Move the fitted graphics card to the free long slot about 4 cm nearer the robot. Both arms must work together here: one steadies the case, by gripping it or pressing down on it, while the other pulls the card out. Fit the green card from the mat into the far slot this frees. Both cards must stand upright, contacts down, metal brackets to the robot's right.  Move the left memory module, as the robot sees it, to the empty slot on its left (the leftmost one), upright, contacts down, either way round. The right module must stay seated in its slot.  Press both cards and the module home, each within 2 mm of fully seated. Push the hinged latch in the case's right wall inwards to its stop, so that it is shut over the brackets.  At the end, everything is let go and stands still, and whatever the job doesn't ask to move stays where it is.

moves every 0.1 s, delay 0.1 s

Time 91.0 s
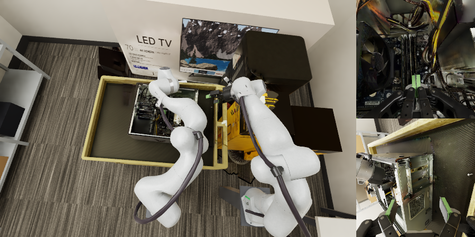C572 R555760370427568506568573492087e602660260 L478792356495584446401501511002e518693287

L500516497
L500516497
L500516497
L500516497
L500516497
L500508499501500501514
L500500500500500500500
L500500500500500500510
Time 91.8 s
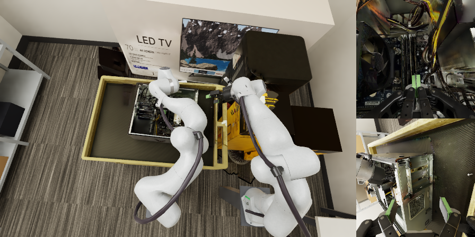C572 R555760370427568506568573492087e602660260 L478792356495584446401501511002e518693287

L498500499
L497500499
L498501499
L498501499
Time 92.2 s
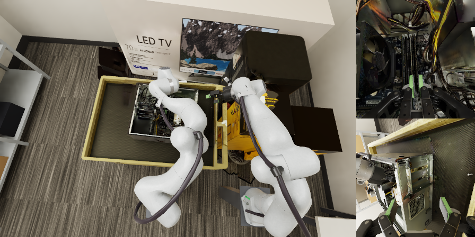C572 R555760370427568506568573492087e602660260 L478792356496584447401502511012e518693287

L498501499
L498501499
L498501499
L498501499
L498501499
L499494499
L499488500
L500478501
L501471501
L502462502
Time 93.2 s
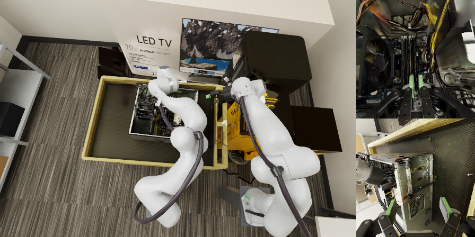C572 R555760370427568506568573492087e602660260 L477790356496584446401501510012e518693287

L503454502
L504443503
L503434502
L503429502500501500518
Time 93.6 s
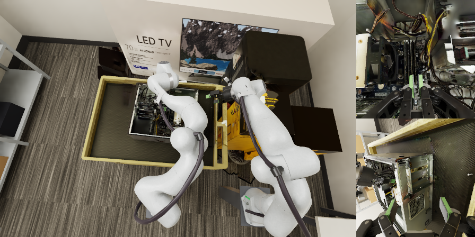C572 R555760370427568506568573492087e602660260 L477779358495584446401501510012e518690286

L503427501500501500518
L502430500500500500540
L502434499500500500540e489476494
L500454498500500501540e492483496
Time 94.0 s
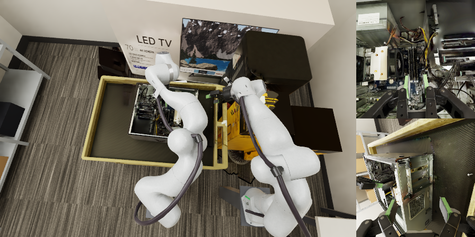C572 R555760370427568506568573492087e602660260 L478759359496584447401502511035e515683284

L498473498499500501540
L498488498499500502534
L497495497499500502522
L497496498499500502509
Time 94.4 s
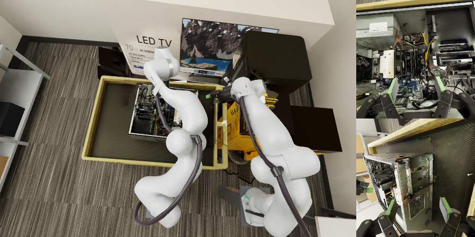C572 R555760370427568506568573492087e602660260 L479751359496585447401503511082e514681283

L497496498
L498497498
L500497499
L501497500
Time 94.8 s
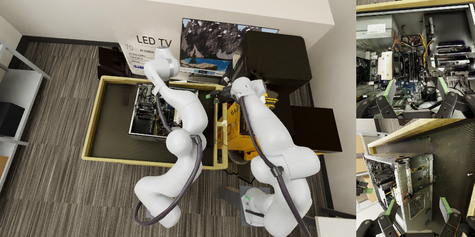C572 R555760370427568506568573492087e602660260 L478751358494584446401501512087e514681283

L502497501
L502497501
hold
hold
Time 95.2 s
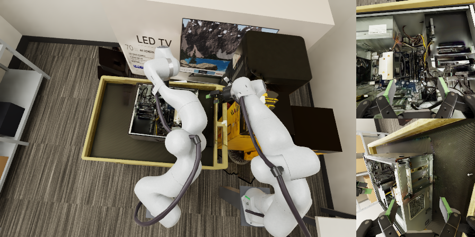C572 R555760370427568506568573492087e602660260 L478750358495584446401501511087e514680283

hold
L499503500
L499503500
L498502500
L498502500
L498502500
L498502500
L499502500
L499502500
L499502500
L499502499
L499502499
L499502499
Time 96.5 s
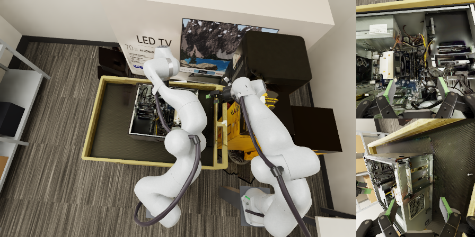C572 R555760370427568506568573492087e602660260 L478750359495584446401501511087e513679283

hold
hold
hold
hold
